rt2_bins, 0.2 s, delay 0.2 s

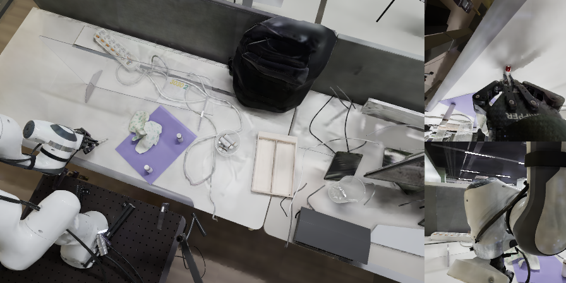R 352 171 17, 22 -23 -95, 73 68 1, 9. Camera 172 -488 1243, 29 10 -95, 32 -95 0

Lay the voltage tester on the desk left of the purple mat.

0 128 128 128 128 128 128 255
